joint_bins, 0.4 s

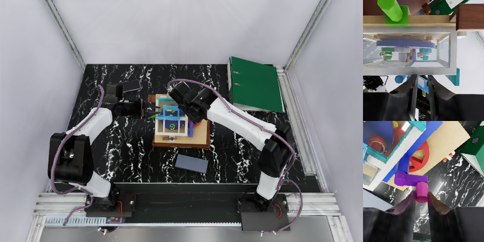R joints 50 103 97 -60 27 4, 307 -54 200, 58 -2 -82, 52 -76 39, 18. L joints -7 89 56 -20 43 -95, 345 125 181, 37 -73 -58, 82 -3 57, 16. Camera -178 10 968, 51 1 -86, 0 -100 -1

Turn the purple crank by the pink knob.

127 128 128 128 128 127 7 128 128 128 128 128 128 47
